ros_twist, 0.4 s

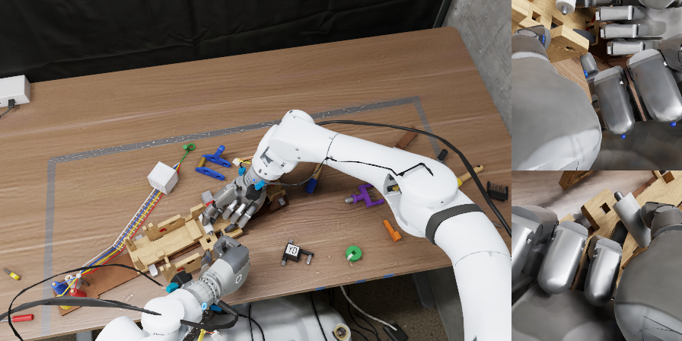R 475 114 75, -59 75 -30, -11 30 95, 18, tips -59 -150 230, -57 -176 231, -30 -145 134, -9 -147 130, 10 -154 122. L 404 98 94, 84 22 -50, 26 -96 2, 35, tips -62 146 224, -63 194 226, -30 153 127, -9 155 123, 10 161 115. Camera 47 80 1131, 46 -9 -88, -19 -98 0

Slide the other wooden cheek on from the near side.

right_twist: {linear: {x: -0.001, y: 0.000, z: 0.000}, angular: {x: 0.00, y: 0.00, z: 0.00}}
right_gripper: {position: 0.000}
right_thumb: {thumb_x: 0.000, thumb_y: 0.000, thumb_z: 0.000}
right_index: {index_x: 0.000, index_y: 0.000, index_z: 0.000}
right_middle: {middle_x: 0.000, middle_y: 0.000, middle_z: 0.000}
right_ring: {ring_x: 0.000, ring_y: 0.000, ring_z: 0.000}
right_little: {little_x: 0.000, little_y: 0.000, little_z: 0.000}
left_twist: {linear: {x: 0.017, y: 0.004, z: -0.030}, angular: {x: 0.00, y: 0.00, z: 0.00}}
left_gripper: {position: 0.000}
left_thumb: {thumb_x: 0.000, thumb_y: 0.000, thumb_z: 0.000}
left_index: {index_x: 0.000, index_y: 0.000, index_z: 0.000}
left_middle: {middle_x: 0.000, middle_y: 0.000, middle_z: 0.000}
left_ring: {ring_x: 0.000, ring_y: 0.000, ring_z: 0.000}
left_little: {little_x: 0.000, little_y: 0.000, little_z: 0.000}
